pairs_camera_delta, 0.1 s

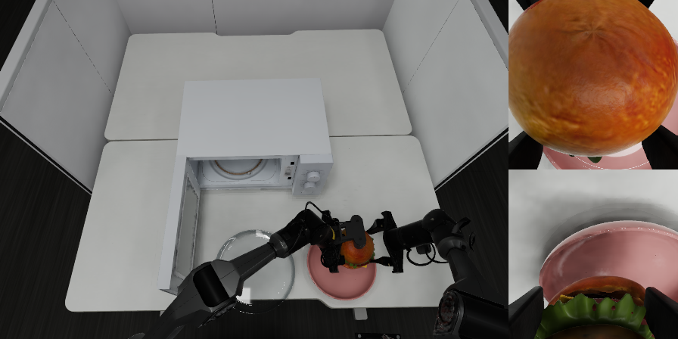R 342 222 890, -41 41 81, -1 89 -45, 76. L 236 218 878, 47 40 79, 2 89 -46, 74. Camera 995, -2 -46 -89

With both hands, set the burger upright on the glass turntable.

R: position x=-22 y=+5 z=-9 rotation rx=-1.5 ry=-3.2 rz=+0.1 grip=+1 | L: position x=+13 y=+2 z=-10 rotation rx=+1.3 ry=+2.5 rz=-0.7 grip=+1
